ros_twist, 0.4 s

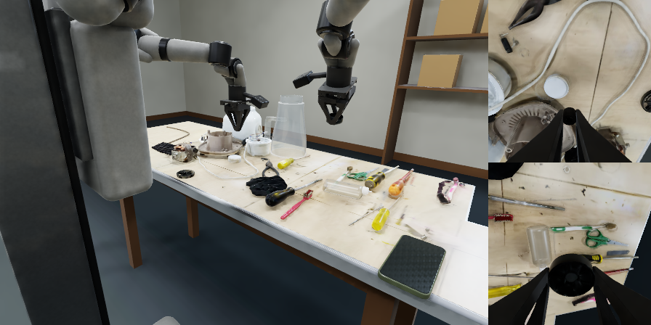R 479 -206 205, 29 12 -95, 94 17 30, 41. L 442 113 134, 0 0 -100, -99 -11 0, 12. Camera -205 -538 337, 68 65 -34, 69 -72 0

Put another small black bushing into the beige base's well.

right_twist: {linear: {x: 0.000, y: 0.000, z: 0.000}, angular: {x: 0.00, y: 0.00, z: 0.00}}
right_gripper: {position: 0.030}
left_twist: {linear: {x: 0.008, y: 0.018, z: 0.022}, angular: {x: 0.00, y: 0.00, z: 0.05}}
left_gripper: {position: 0.000}
